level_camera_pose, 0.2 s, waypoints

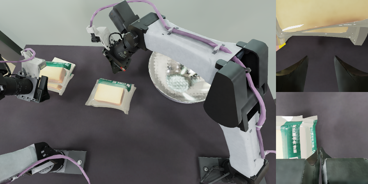R -109 458 291, -70 72 -2, 24 26 94, 0. L -417 508 210, 1 91 42, 96 11 -26, 47. Camera 555, -2 92 39, 100 3 0
R473614323430572498524526594000 L396627303501591542596511474047

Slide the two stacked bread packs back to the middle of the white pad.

R473614323431572498524525594000 L397630303510591540597500476046
